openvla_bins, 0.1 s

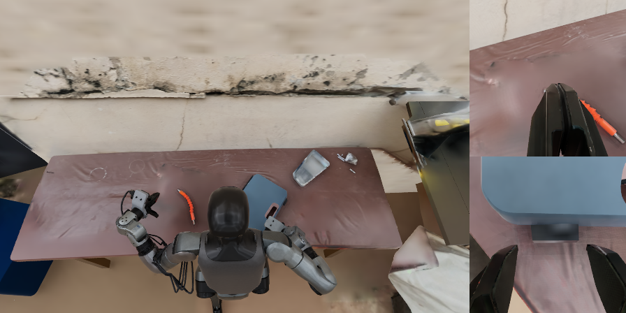R 160 334 1094, -40 23 89, 58 -68 44, 53. L -311 154 1014, 43 -50 75, 89 40 -24, 0. Camera 1139, 2 -52 -86

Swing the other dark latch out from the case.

128 128 128 127 128 129 170 128 128 128 128 128 128 0
